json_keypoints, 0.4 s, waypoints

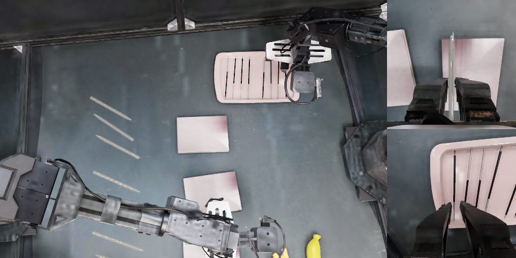R 260 -264 41, 0 0 -100, 14 99 0, 9. L -151 -25 45, 1 -1 -100, -100 6 -1, 7. Camera -184 14 937, 32 -2 -95, -10 -100 -1
{"right": {"points": [259.6, -263.8, 160.8, 257.6, -278.1, 40.7, 261.6, -249.2, 40.8]}, "left": {"points": [-151.6, -24.0, 164.7, -164.6, -24.4, 44.6, -137.2, -26.0, 44.8]}}

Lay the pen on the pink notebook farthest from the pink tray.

{"right": {"points": [259.5, -263.8, 160.5, 257.4, -278.2, 40.5, 261.4, -249.4, 40.5]}, "left": {"points": [-155.2, -22.6, 148.4, -164.4, -22.1, 28.3, -144.4, -23.0, 28.5]}}
